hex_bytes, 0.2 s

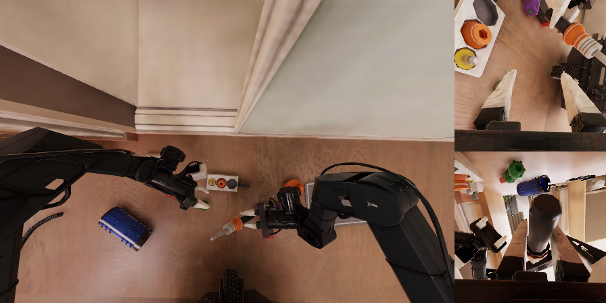R 59 484 -260, -91 35 -19, 14 -18 -97, 25. L -76 461 -178, 71 46 -53, 19 -85 -49, 52. Camera 605, 0 100 -3, 100 0 0

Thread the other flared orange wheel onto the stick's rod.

800800800800800800FFF7E37808088648B499678C
